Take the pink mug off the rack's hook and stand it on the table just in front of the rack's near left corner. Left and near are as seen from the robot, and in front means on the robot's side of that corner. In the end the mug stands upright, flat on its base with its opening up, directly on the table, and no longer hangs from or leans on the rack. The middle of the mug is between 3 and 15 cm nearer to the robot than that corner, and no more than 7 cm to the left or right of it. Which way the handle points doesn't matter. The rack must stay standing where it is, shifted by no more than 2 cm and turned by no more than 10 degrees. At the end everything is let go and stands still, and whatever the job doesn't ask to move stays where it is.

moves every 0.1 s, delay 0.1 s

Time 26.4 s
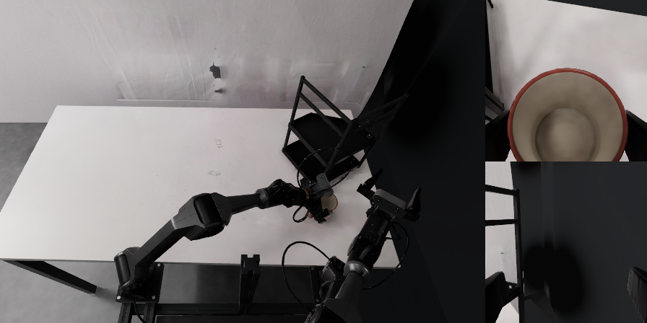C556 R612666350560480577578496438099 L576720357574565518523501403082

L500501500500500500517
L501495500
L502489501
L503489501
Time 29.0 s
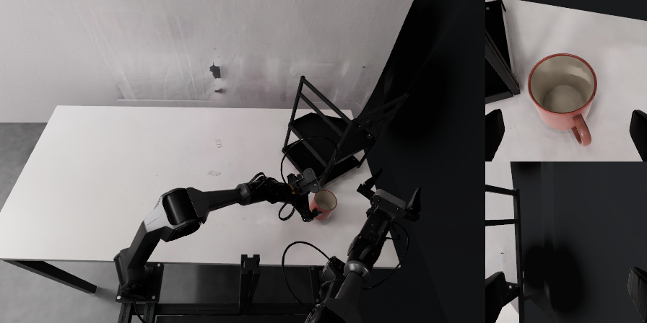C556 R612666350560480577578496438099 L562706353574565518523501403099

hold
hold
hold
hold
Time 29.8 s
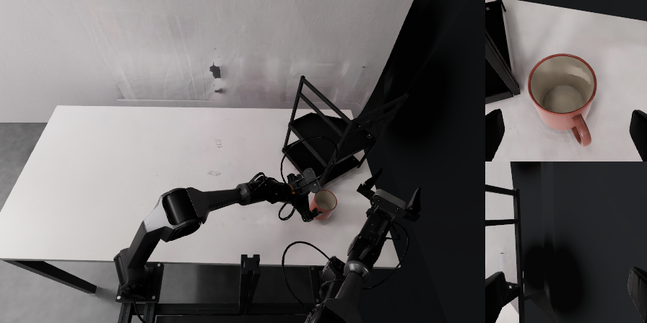C556 R612666350560480577578496438099 L562706353574565518523501403099

done
